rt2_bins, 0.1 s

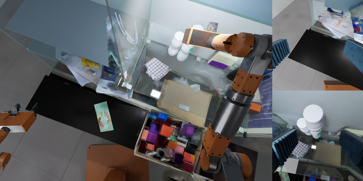R 710 -423 570, 57 -14 -81, -24 -97 0, 67. L 530 386 276, 74 1 -67, 1 -100 0, 88. Base. Camera 387 -174 1069, 26 -1 -97, -2 -100 0

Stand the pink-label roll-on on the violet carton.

0 142 128 121 128 128 128 63 128 128 128 128 128 128 0 128 128 128
